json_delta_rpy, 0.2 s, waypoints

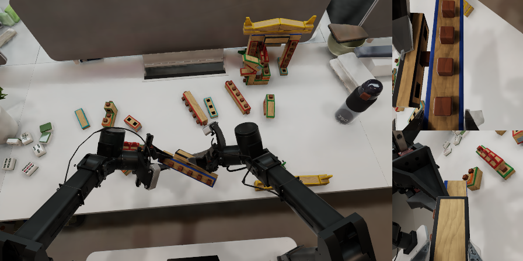R 315 -27 181, 14 93 -35, 62 -36 -69, 31. L 319 56 161, 8 -87 -49, -61 34 -71, 31. Camera 39 -28 903, 46 -1 -89, -7 -100 -2

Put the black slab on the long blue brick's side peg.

{"right": {"position": {"x": -5.1, "y": 2.1, "z": -5.9}, "rotation": {"roll": -0.4, "pitch": 0.6, "yaw": 0.5}, "grip": 0.22}, "left": {"position": {"x": 1.0, "y": -0.8, "z": 2.8}, "rotation": {"roll": -0.4, "pitch": -0.5, "yaw": 0.0}, "grip": 0.22}}
